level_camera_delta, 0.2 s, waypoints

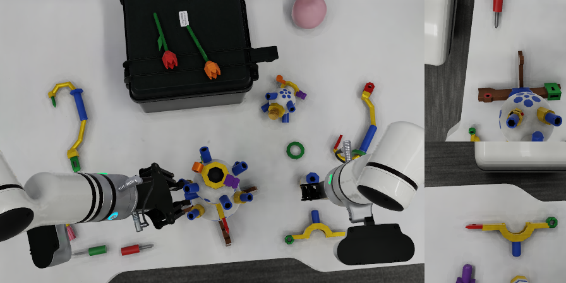R 180 867 152, -3 99 11, -100 -2 -7, 25. L -51 786 134, 49 86 16, -30 -1 95, 23. Camera 977, 0 96 27, 100 0 0

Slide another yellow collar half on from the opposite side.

R504517499491500497499 L501499500500500500501
